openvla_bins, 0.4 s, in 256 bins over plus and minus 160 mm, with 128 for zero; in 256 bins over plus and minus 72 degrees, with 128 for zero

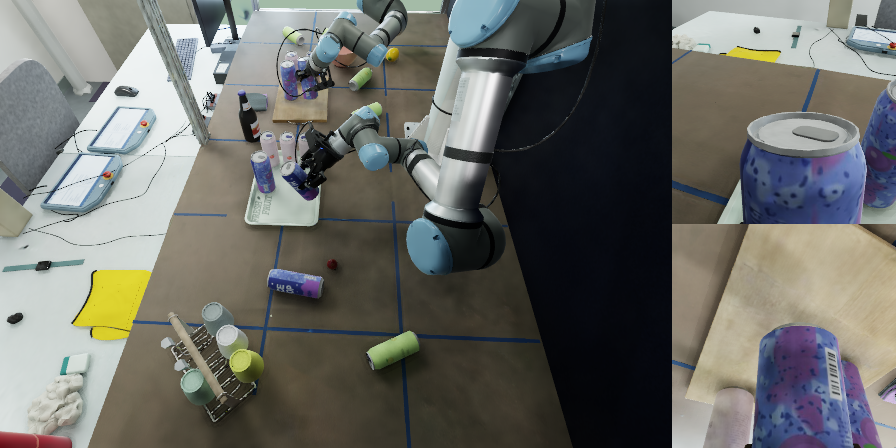R -122 -631 1474, -32 -8 95, -89 37 -26, 66. L -124 -148 1156, -72 53 45, -26 -80 54, 66. Camera 1009, -1 -57 -82

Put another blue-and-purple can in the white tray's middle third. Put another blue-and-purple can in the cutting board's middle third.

133 120 156 139 106 114 75 95 104 160 126 116 159 73
